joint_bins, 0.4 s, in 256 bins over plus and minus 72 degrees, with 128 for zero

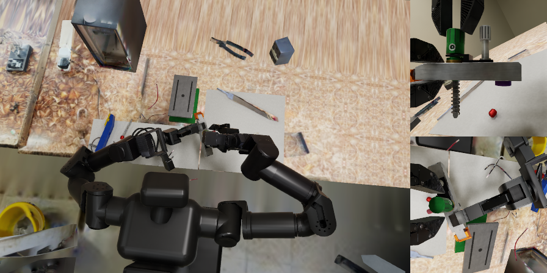R joints 25 -105 -62 -145 -70 52 41, 344 -129 209, 29 48 -83, 94 0 33, 39. L joints -30 41 -39 -140 -59 -13 -46, 390 -78 169, 53 -80 -28, 29 48 -83, 26. Camera -20 -146 1445, 28 3 -96, 13 -99 0

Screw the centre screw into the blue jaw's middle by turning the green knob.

129 127 128 128 128 127 126 96 128 128 128 128 128 128 128 0
